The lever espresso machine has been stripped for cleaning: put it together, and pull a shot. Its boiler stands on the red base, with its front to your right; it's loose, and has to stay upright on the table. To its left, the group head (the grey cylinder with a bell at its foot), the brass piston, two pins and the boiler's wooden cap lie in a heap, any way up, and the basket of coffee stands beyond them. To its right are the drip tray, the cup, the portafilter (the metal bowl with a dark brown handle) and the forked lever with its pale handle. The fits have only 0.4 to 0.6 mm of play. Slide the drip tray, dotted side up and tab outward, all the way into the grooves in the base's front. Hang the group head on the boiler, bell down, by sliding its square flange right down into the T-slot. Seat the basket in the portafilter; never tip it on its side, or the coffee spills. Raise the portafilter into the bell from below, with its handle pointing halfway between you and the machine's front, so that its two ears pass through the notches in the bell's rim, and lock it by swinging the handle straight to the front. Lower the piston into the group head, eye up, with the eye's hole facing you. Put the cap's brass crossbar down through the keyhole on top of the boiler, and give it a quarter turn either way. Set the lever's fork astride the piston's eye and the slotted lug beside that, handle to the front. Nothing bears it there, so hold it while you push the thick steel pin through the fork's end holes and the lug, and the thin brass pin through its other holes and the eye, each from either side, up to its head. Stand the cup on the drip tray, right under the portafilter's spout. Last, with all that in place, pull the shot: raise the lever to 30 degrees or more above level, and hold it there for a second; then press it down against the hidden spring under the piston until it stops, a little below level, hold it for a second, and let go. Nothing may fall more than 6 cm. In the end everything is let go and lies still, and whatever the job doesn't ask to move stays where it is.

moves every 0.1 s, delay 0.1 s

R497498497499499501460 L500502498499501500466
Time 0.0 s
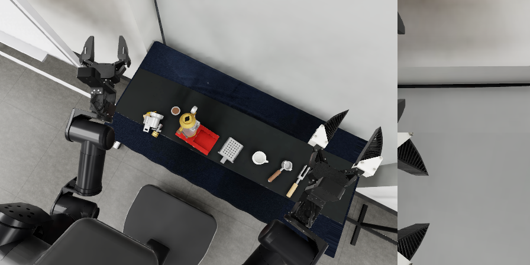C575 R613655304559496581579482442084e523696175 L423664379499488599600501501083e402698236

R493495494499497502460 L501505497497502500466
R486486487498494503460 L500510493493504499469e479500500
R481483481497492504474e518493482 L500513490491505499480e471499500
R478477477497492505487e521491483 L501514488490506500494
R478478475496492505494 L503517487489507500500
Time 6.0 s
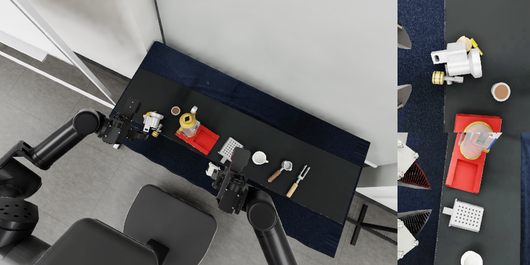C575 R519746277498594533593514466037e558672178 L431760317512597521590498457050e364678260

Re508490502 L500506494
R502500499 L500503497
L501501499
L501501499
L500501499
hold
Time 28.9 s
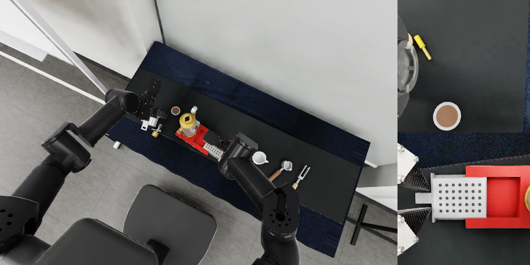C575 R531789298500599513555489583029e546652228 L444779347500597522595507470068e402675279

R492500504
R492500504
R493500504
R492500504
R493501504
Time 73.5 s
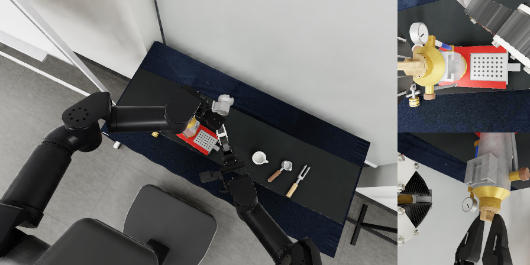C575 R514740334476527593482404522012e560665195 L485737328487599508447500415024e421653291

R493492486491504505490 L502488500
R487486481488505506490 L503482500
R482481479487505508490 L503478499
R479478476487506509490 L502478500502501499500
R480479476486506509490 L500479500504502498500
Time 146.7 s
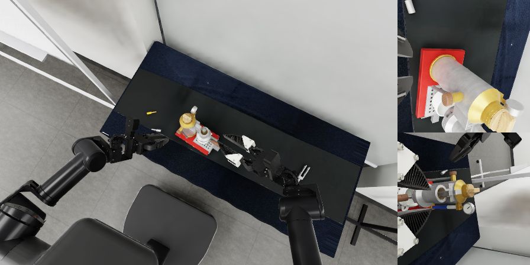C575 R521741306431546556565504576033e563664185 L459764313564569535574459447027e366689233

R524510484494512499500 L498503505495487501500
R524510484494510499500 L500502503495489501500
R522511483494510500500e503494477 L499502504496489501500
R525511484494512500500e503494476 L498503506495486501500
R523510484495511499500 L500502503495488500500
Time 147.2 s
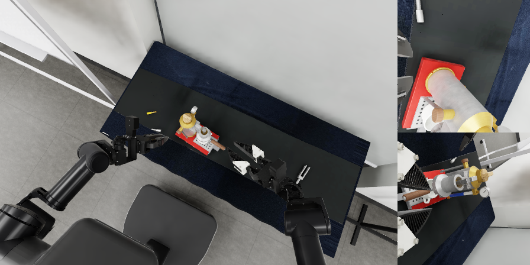C575 R533746299443553563578510562033e567660175 L458766315553573542584458467027e372693228

R523510484494511499500 L499503504495489500500
R524511483494512500500 L497504506495487501500
R523510484494510500500 L499503504496489501500
R523512483494510499500 L500502505496488501500
R526511484494512499500 L498503507495486501500e510503500
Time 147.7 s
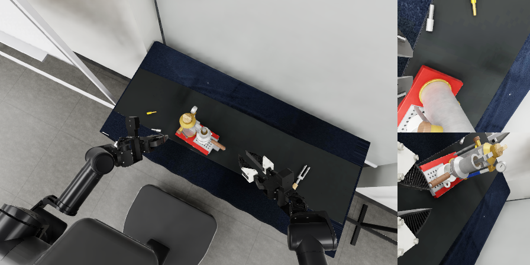C575 R545752292457560567589514544033e568655166 L456769316542578545590458488027e380696223

R522510484494511499500 L501501505496488500500e504501505
R523510484494511499500 L499503505496489501500
R525510484494512500500 L500504504494487501500
R523510484495510500500 L501503505495489500500
R523511484494511499500 L500502506496488500500e504501507
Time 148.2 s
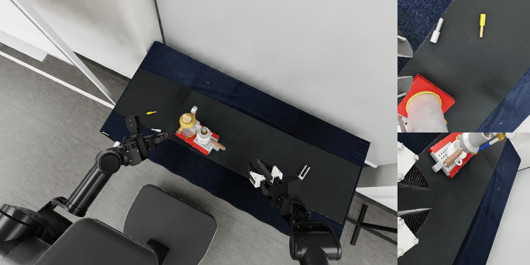C575 R558758285472568568596516523033e569651161 L455771318530583546591460512027e386697223

R526512483493513499500 L498504506495486501500e503501509
R521510485495510500500 L501503503496490501500
R523510485495510499500 L502503503496489500500
R527512483493513499500 L499504505495486501500
R523509485494511499500 L500503505496489501500e505500512
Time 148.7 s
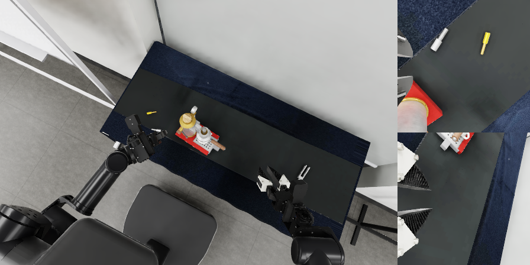C575 R571764278487575564599515502033e570649159 L453773319518588545587464535027e391698225

R522509486495510500500 L500502506496489501500e502500516
R526512483494512500500 L498504505495487502500
R525511484494511499500 L503503503496489500500
R524510486494511499500e498505498 L501503505496489500500e510500512
R527511485494513499500e497507500 L496504506495486502500e510499517
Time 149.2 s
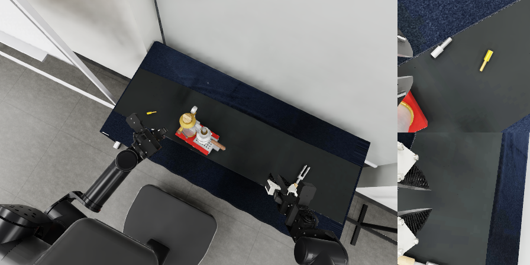C575 R583769270501582557597512481033e570648159 L453775321508591540578470555027e397698229

R522510487495511500500 L500503505496489502500
R521511485495510500500 L503503504495489501500
R526512484494512499500 L500504504494487501500
R524509488495511499500 L500502506496489501500e508497518
R522508490495511499500 L499503506496488501500e505496521
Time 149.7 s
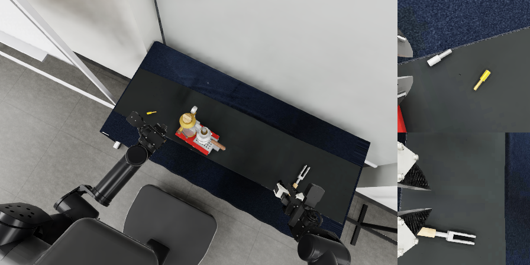C575 R596775262513587547592508461033e569651160 L451777323497595532564478573027e404698235

R523508490495511499500 L498504505496488502500
R522508490496510500500 L502503504496490501500
R512503496498505500500 L501501503498494500500
R510502496498505500500 L499501505498493500500e502496516
R510503496498505500500 L498503504497491501500e504494520
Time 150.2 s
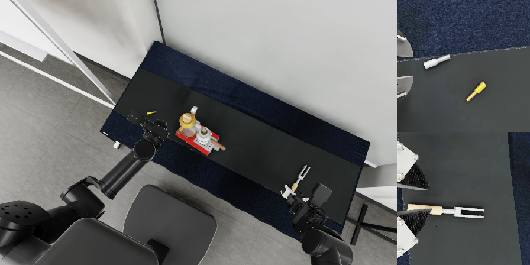C575 R605779257520590538585503447033e568654163 L450779324490596525551484584027e409696241

R512504495498505500500 L499501505497492502500
R510503497498504499500 L501501503497493501500
R506501499499503499500 L502501502498495500500
R503501500500502500500 L500502503497492500500e505493517
R505501499499503500500 L499503503496488501500e511490523
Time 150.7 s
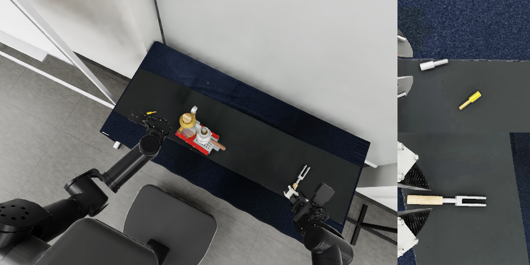C575 R609781255523591533581500442033e568655165 L449780325486597518540489591027e412694248

R506501498499503500500 L498501507497490502500
R502500502 L501502505496491502500
R501499502 L500503503495489501500
R500499502 L500501503497491501500e511489518
L500500503498494500500e504491516
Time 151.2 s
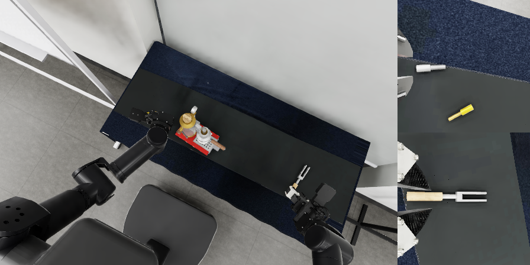C575 R610781254524592531580500440033e568656166 L449782326481598509525496597027e419689256

L499499504
L500499503
hold
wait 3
Re493512496
Re485525493
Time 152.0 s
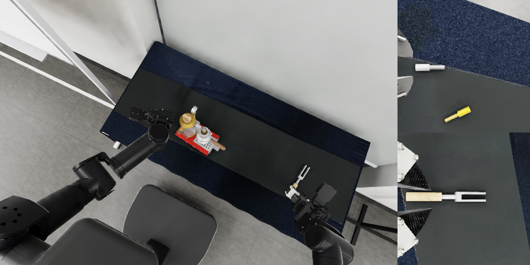C575 R611781254524592532580500440033e567657166 L448782327481598506520498598027e419687260

R499502499e480532493
R499502497e478533495
R498506490e475535497
R492515480496500502500e471538499
R493518476495501502500e467539502
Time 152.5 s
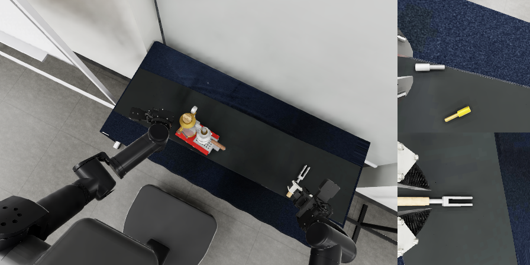C575 R611778260525590535580501440033e561668165 L448782327481598506520498598027e419687260

R499511479497502501500e468537505
R503507483498503500500
R504508479497504501500
R504510474496503501500e484517501
R504509476496503500500e484516500
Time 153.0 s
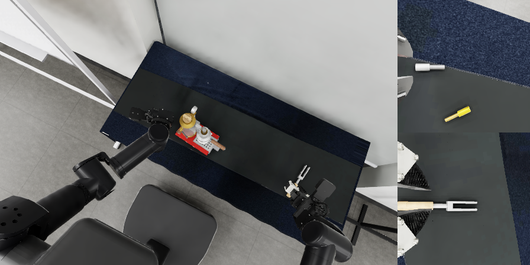C575 R609779260523591535581502442033e555675166 L448782327481598506520498598027e419687260

R503509477496504501500
R504511473496504501500
R505511473496503501500
R506506479497503500500
R511499488499503498500
